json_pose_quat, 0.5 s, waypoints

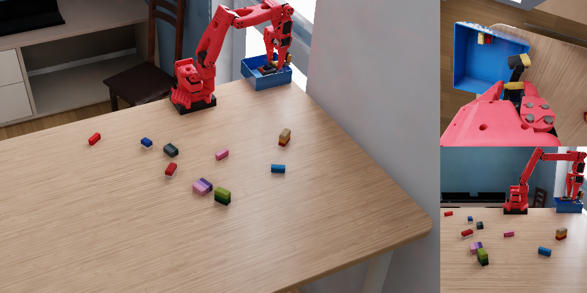R 229 -1 74, -9 -1 -100, 26 -97 -2, 26. Camera -429 -1102 857, 32 70 -64, 91 -41 0
{"arm": {"position": [0.229, -0.001, 0.074], "rotation": [0.003, -0.991, -0.129, 0.047], "gripper": 0.026}}

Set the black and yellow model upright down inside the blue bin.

{"arm": {"position": [0.229, 0.023, 0.070], "rotation": [-0.007, -0.997, -0.037, 0.062], "gripper": 0.000}}
